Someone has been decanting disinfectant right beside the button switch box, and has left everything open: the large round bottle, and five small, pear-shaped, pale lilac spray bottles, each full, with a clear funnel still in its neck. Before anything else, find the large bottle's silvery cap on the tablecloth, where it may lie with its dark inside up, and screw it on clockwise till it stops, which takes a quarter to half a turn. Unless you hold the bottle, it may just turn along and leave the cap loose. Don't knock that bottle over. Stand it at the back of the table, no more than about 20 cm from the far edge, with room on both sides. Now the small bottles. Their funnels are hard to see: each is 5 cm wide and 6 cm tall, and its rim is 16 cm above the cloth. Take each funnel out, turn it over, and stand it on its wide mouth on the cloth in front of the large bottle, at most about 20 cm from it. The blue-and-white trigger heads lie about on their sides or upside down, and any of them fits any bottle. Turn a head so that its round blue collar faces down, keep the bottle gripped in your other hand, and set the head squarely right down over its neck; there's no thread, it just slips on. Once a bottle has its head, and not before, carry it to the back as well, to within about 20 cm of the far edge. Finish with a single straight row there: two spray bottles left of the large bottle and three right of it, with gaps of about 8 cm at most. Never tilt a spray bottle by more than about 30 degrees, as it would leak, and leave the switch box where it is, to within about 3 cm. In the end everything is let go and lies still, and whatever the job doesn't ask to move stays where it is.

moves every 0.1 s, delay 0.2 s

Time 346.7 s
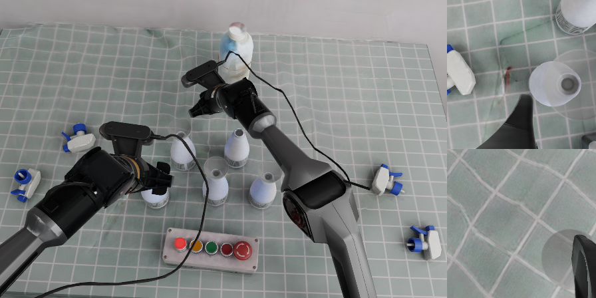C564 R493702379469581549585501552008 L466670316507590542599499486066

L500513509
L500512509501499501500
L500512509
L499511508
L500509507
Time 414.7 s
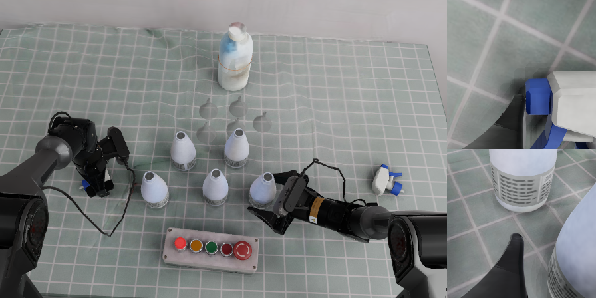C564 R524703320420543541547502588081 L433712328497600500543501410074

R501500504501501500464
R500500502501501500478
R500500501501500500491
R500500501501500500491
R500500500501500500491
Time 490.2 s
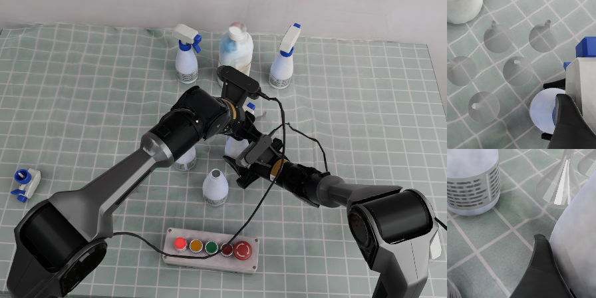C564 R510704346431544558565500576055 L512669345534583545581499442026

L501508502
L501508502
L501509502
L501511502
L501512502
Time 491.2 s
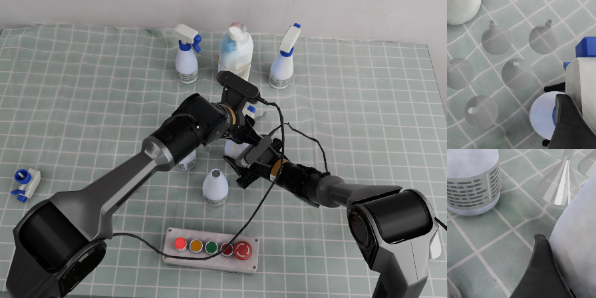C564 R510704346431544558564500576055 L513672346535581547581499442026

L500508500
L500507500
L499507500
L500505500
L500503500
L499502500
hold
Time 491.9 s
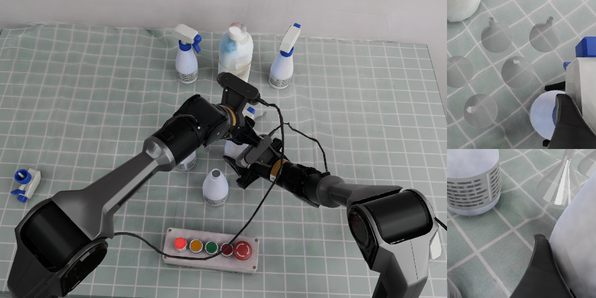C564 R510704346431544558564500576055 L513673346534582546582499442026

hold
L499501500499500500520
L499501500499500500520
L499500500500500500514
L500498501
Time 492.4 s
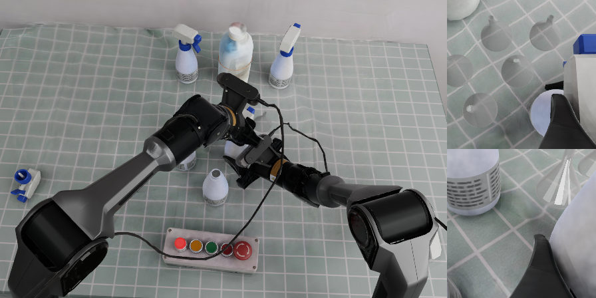C564 R510704346431544558564500576055 L513674345533583545582499442043

L501497502
L501497502
L501496502
L501497502
L501497501
L500492498
L498488495
L494480490
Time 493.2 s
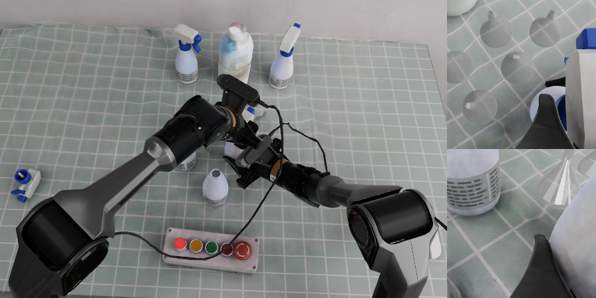C564 R510704346431544558564500576055 L513675345533583545582499442044

L491474486
R500496500 L481472482500502503540
R500493499 L472474480498504506540
R500493499 L476483484498504506538
R502486501 L469492486497506509519
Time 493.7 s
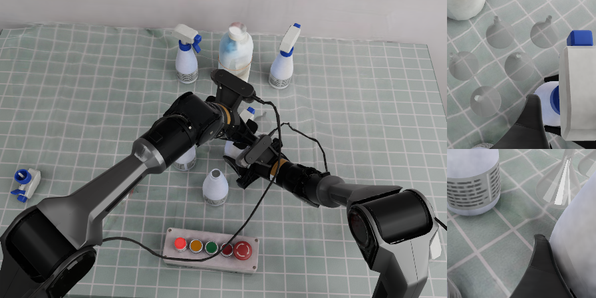C564 R510704346432544558565501576055 L507664341533583546580501440084

R504479503501501500490 L462499487496508512507
R504477503 L464502487495508512500
R511469510503502502490 L462505487495509513500
R518462517503504503490 L460509487495510514500
R517464517504504503490 L467509488496509512500
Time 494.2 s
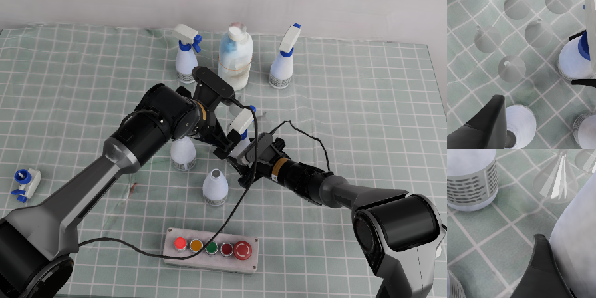C564 R514701347434548558567502574055 L494664338525588539573509432096

R516462519504505503490 L465511488495509512500
R516461521504506502490 L462513488495510514500
R513464519504505502490 L468511489496509512500
R515464523504505502490 L465512489495509513500
R516464526504506502490 L462514489495510514500
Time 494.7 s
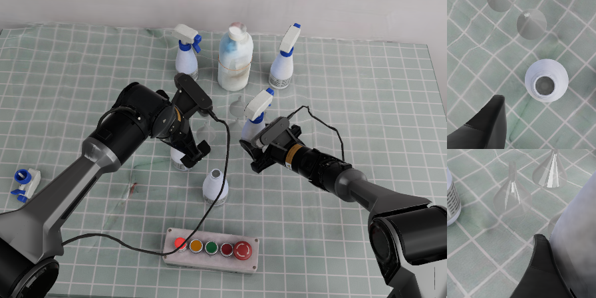C564 R521693353439548563573501569055 L482668335516593533562516423096

R514468523504505503490 L466512490496508513500
R517470525504506503490 L464513490496509514500
R521473527504506502490 L462515489496510514500
R518477524504505501490 L466512490496509513500
R521485526503506501490 L464513490495509514500
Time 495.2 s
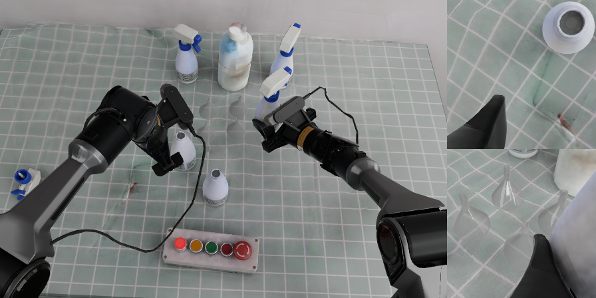C564 R530685363445546570579501561055 L467674332504596527548522415096

R523491528503506501490 L462514489495510515500
R519492524503505501490 L467512490495508512500
R521496525502505501490 L464513489495509513500
R522500526503505501490 L462514489494510514500
R517499522503503501490 L467512491495509513500
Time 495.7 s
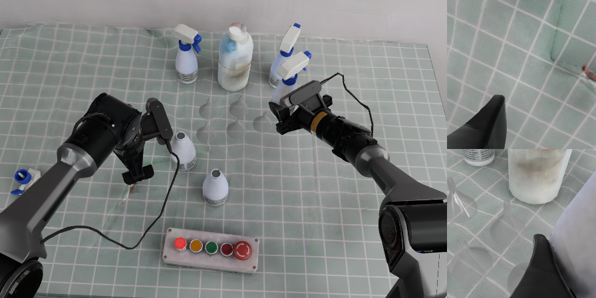C564 R538686371451547574584501555055 L456680330493597522535524409096

R518503522503504501490 L465512492495509513500
R518505524504504502490 L463513491495510514500
R514501521505503502490 L468511492496509512500
R517502523505503502490 L466511492496510513500
R518501526505503502490 L463512492495510514500
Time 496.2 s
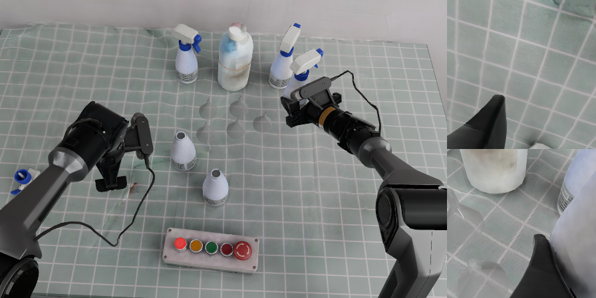C564 R547695379457548576587502548055 L442686327478596518518522404096

R514496523505502502490 L468510493496509512500
R517490526505503502490 L466511492495510513500
R520484530505504502490 L463512491494511514500
R517481526505503502490 L468510492495509512500
R521481527504503501490 L465511492495509512500
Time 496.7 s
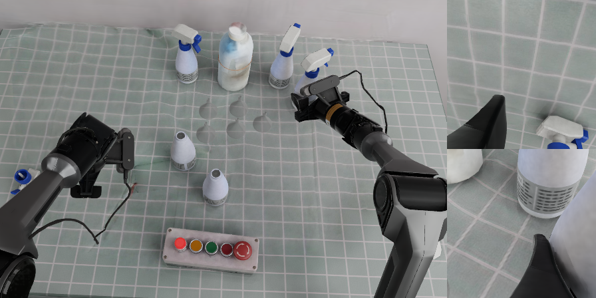C564 R556700389462547579590501543055 L428691325464592516501517402096

R523483530504503500490 L462512492494510514500
R519483526503503501490 L468510493495509512500
R518488523503503500490 L468510492494510512500
R515492521503502500490 L469512492494509512500
R514493521503502500490 L469512492493509512500
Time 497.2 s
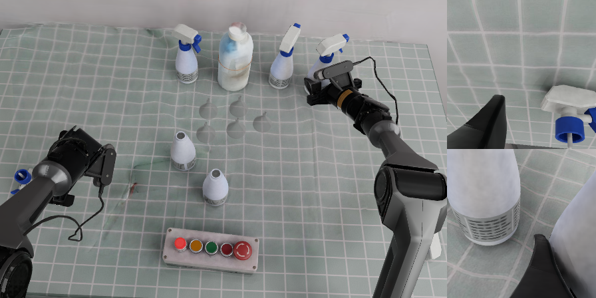C564 R564700398465546581592502539055 L416695324454587517488513402096

R510491515503502500490 L478509494494506509500
R506491509503501500490 L481508495495506507500
R502491505504500500490 L483507495495505507500
R501491505504500500490 L483508494495505507500
R501492504504500500490 L484507494495504506500
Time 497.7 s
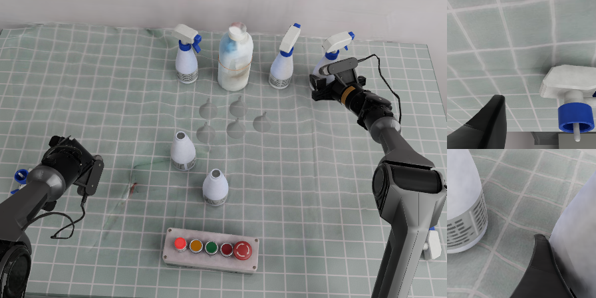C564 R568703402467547582593502537055 L407698323447583518478508403096

R500494503503500500490 L486506494496504505500
R500496503 L488506495496503505500
R500497502 L489506495496503505500
R500499502 L489506494496503505500
L490505494496502504500
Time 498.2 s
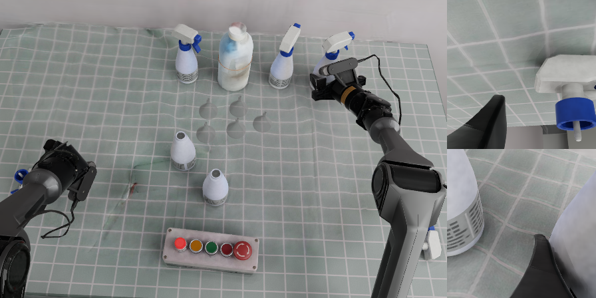C564 R568703402467545583593501536055 L403699322443580519473504404096

L492504495497501503500
L495503496497500502500
L496503496497500502500
L497503496497500502500
L497502496
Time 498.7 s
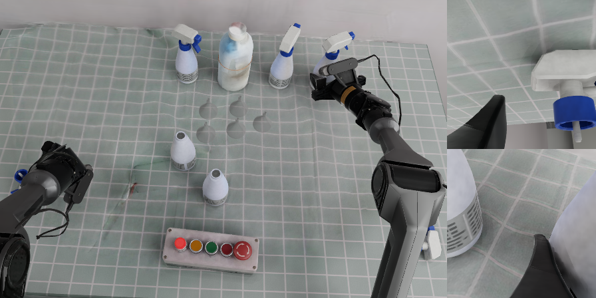C564 R568703403467545583593500536055 L401700322442579519471502404096

L497502496
L497501496
L498500497
L499500498
hold
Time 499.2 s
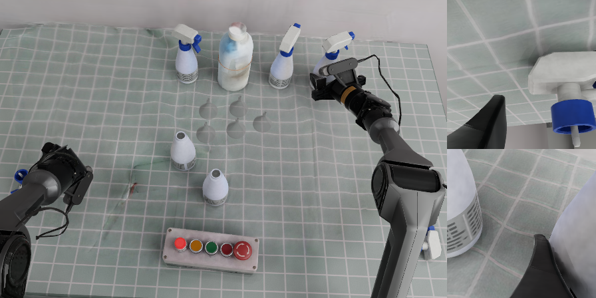C564 R568703403467544583593500537055 L400701321441579517471500404096

hold
hold
L494508502501501500500
L489514503502501500500
L488517504503501499500
L493513505504501498500
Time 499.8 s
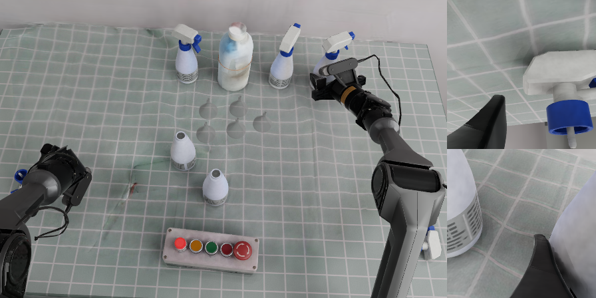C564 R568703403467544583593500537055 L398702321440578517471498404096

L495511506503501498500
L495509505
L495509505
L495509504
L496508504
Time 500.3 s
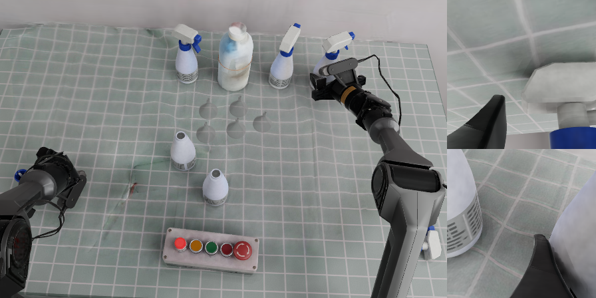C564 R568703403467544583593500537055 L395707322441578518470500404096

L496508504
L496508504
L498506504
L500504503
L501502503
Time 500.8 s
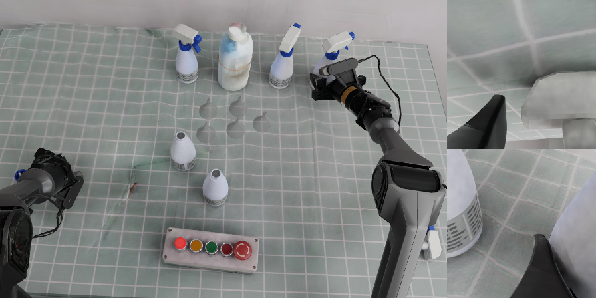C564 R568703403467544583593500537055 L392710322441578519470500405096

L501501503
L501501503
L502501503
L502500502
L501500502501500500467
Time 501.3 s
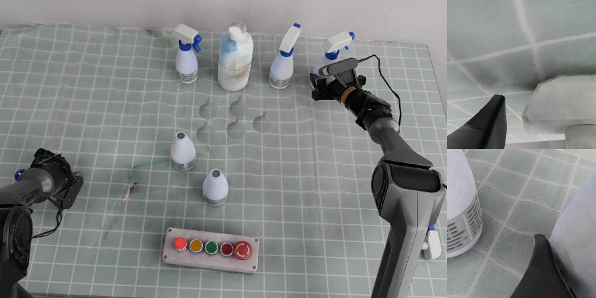C564 R568703403467544583593500537055 L393710323441579519470501405096

L500500501501500500467
L500500501501500500480
L500500500500500500490
L500500500500500500490
L500500499500500500490
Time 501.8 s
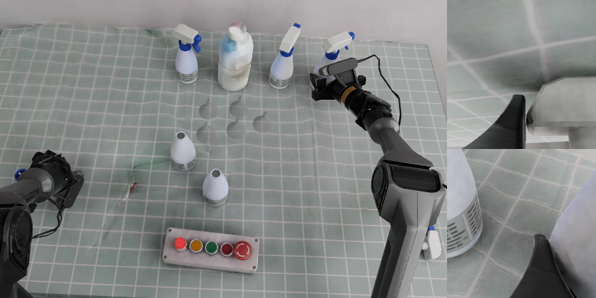C564 R568703403467544583593500537055 L393711323442579520470502405074

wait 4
R500500500500500500523 L500493500
R500501500500500501523 L500487500
R500501500500500500515 L502477500501500499490
R501502500 L503468500503500499490
R504500495 L515469504509499494490
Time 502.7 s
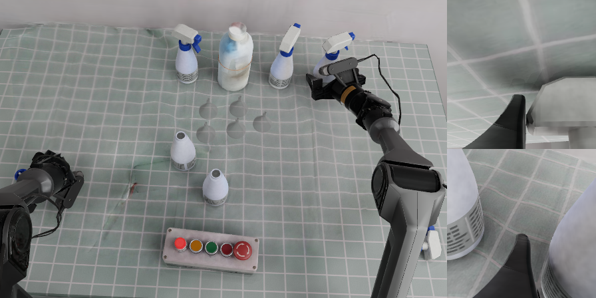C564 R568703403466544583593501537076 L393709323442579520469501405074

R505498490 L526474506513499489490
R509494482 L536480509516499486490
R511490476 L543485511518500483490
R511488473499501500477 L545489510518500482490
R511487471499501500477 L545490510518500482490
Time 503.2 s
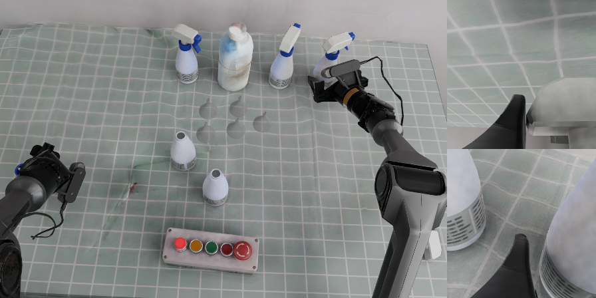C564 R569701399467544583593501537076 L402700324453583530473519406074

R498485469499503500488 L542490510517500483490
R487484467499504499500 L539490509515500483490
R483485471499505499500 L532491508513500486490
R475487474498505498500 L532490508512500486490
R471489475497506498500 L533489508513500485490
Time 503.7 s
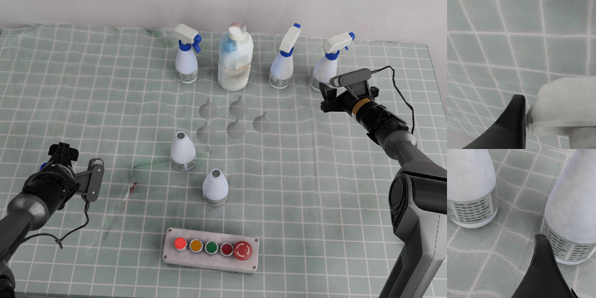C564 R569693387470544585594501533054 L417698325471584545481542411074

R473491477497506498500 L531489508512500486490
R471491477496505498500 L532489508512500485490
R470491476496505498500 L534488508512500484490
R474493478495504498500 L531488508511500485490
R473492478495503499500 L532486508512500484490
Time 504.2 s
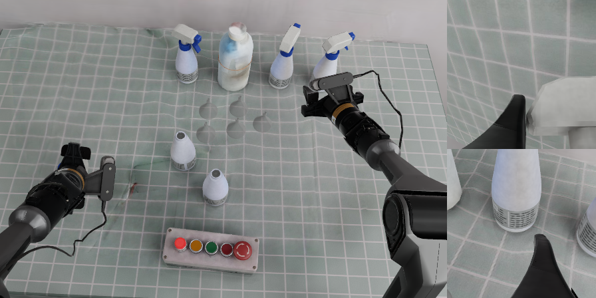C564 R554686378477546586596500526054 L429696327487581557491556418074

R471491477494502499500 L533484508512500483490
R476494480494501499500 L529485507511501485490
R473492479494500500500 L531484508511501484490
R472491477493499500500 L534482508511501481490
R479493481494499500500 L529483507510501484490
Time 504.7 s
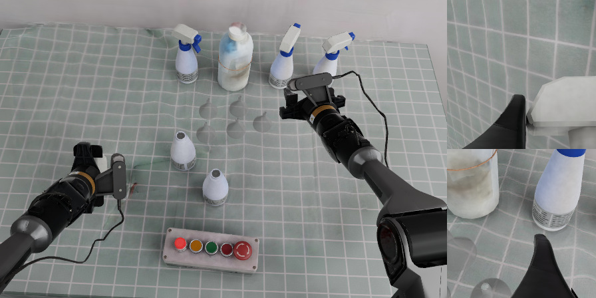C564 R543680372478550584597502525054 L440693329502576565503565424074

R476490480493497501500 L530481507510502483490
R473487479493496502500 L533479508511502481490
R479489484494496502500 L527481506509502484490
R477486482493493504500 L528478507509502482490
R474483480492491505500 L531476507509503480490
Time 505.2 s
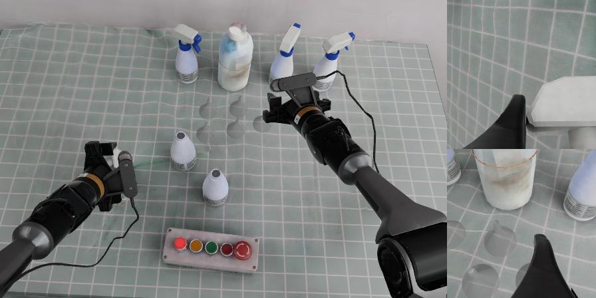C564 R533675366474555579596506527054 L449689330517568572515570430074

R479487483493492504500 L525479506508503484490
R477485481493490506500 L528477505508504483490
R475484479492488507500 L530474505509505481490
R470481475491484509500 L534470506509505477490
R469479474491483511500 L535468506509506475490
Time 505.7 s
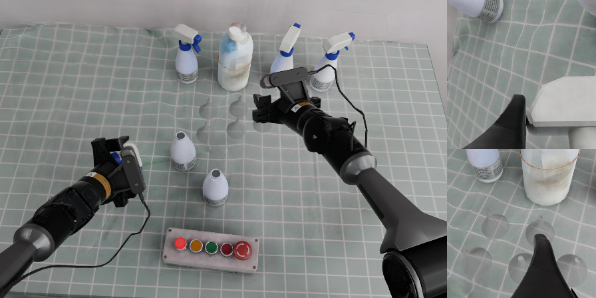C564 R524668359459559570591519537054 L459683332533556576531570435074

R471481473492482512500 L535467506509506475490
R473482474492481512500 L534467506509507475490
R476482475493481513500 L533467507508507475490
R478482476493481513500 L532466507507507475490
R478484476494481514500 L531464507507507475490
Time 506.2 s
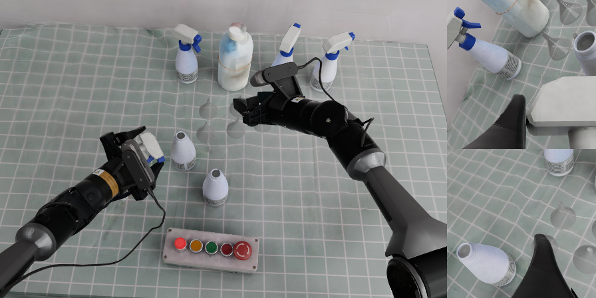C564 R513660351437556554577536553054 L470674333552538577545564438074

R478485476494481514500 L531462508508507474490
R479487476493481514500 L529461508508507474490
R480488477493481513500 L528462507507507475490
R486493482495486509500 L520469505506505481490
R488494484495488509500 L518471504505505483490
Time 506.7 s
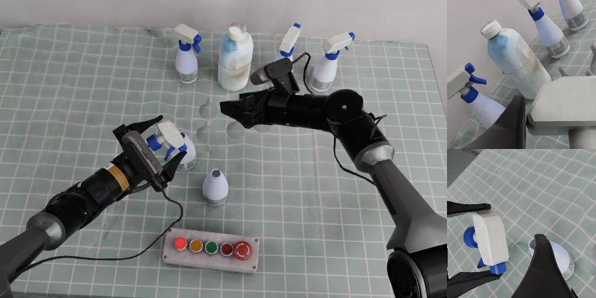C564 R504652343415543532552554566054 L482663335567514573559550436074

R489495485496489508500 L516473504505505484490
R489494486496488508500 L516473505505505484490
R491496488497490507500 L513476504505504487490
R493497489497491506500 L511478503505503488490
R494498490497493505500 L510479503504502490490
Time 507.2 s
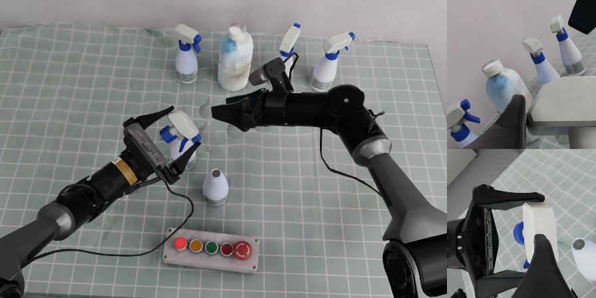C564 R500649340409535521539560570054 L486658336572502569563542434074

R494498491497493504500 L509480503504502490490
R494498491497493504500 L509480503504502490490
R495499492498494504500 L507483502504502492490
R496499492498494504500 L507483502504502492490
R495499492498494504500 L507482502504502492490
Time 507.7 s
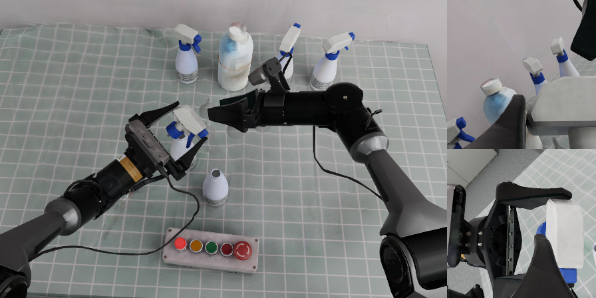C564 R498648338406530514531564571054 L489655336573494568565537433074

R496500493498495503500 L506483502503502493490
R497501494498496502500 L505485501503501494490
R498501495499497501500 L504487501503501495490
R499502496499497501500 L503488501503501496490
R499502496499497501500 L503489501503501497490
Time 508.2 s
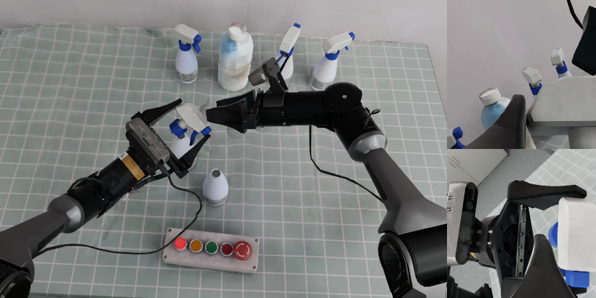C564 R497647337405528512528565571054 L490653337574491567565535433074

R498502496499497501500 L503489501503500497490
R499502497 L502491501502500497490
R499501498 L501494501
L500497501
hold
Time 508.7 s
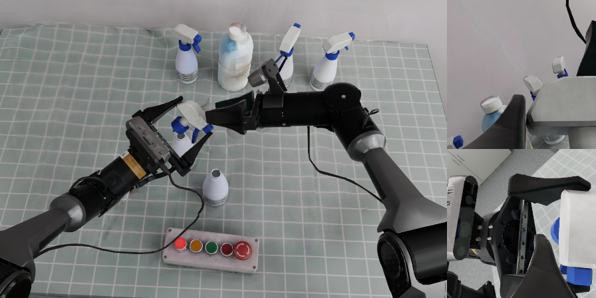C564 R497648336404527509525566571054 L491651337574487566566534433074

hold
hold
R492503501501505499500
R486506502501510498500
R485507503502512498500
R486505503502509499500
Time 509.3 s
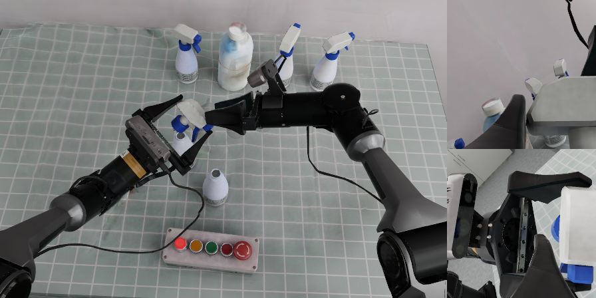C564 R495649336405527512528566570054 L491650337574487566566534433074

R489502503501505499500
R490501503
R491502503
R492503504
R492503504
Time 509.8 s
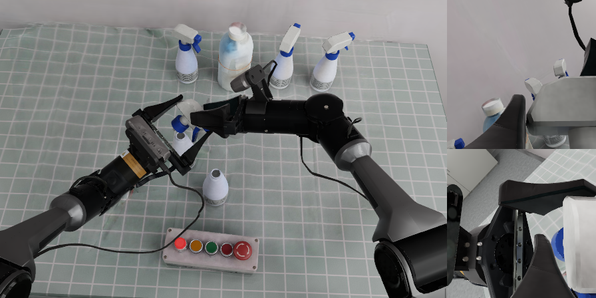C564 R490650337406528518533564569054 L491650337574487566566534433074

R492502504
R493501504
R496500503
R498500503
R499500503
